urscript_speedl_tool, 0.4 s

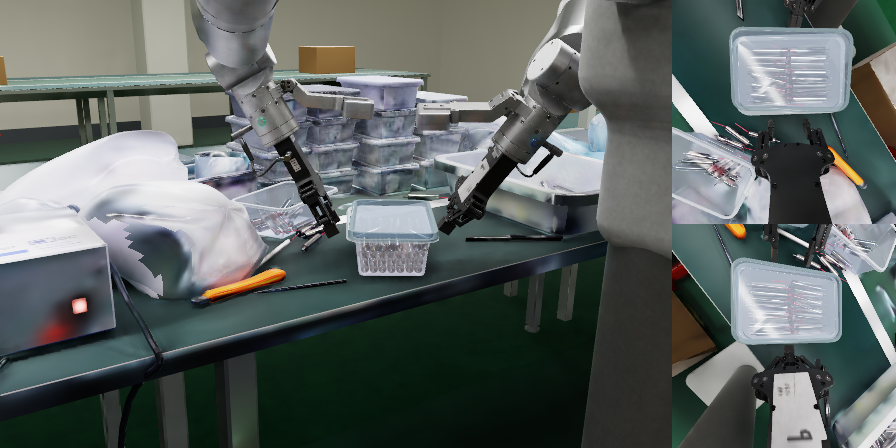R 157 259 866, -53 82 21, 4 -23 97, 0. L -8 256 883, 48 88 0, -2 1 -100, 52. Camera 315, 0 28 96, 100 0 0

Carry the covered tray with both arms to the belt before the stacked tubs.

speedl(in_tool([0.027, -0.007, 0.044, -0.03, 0.17, 0.05]), a=5) # right
rq_move(255) # right
speedl(in_tool([0.028, 0.002, 0.043, 0.00, 0.00, 0.00]), a=5) # left
rq_move(64) # left
